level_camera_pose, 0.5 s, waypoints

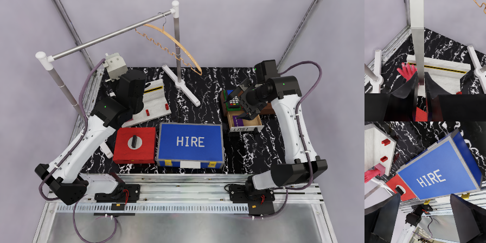R 209 660 446, -26 89 38, 66 45 -60, 76. L -228 560 494, -47 19 86, 87 -5 49, 7. Camera 947, 0 86 50, 100 0 0
R552665361474589538566545440076 L443640373453519586587495549007

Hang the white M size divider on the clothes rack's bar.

R553665362475589539566545440077 L431630376447518583584500554000
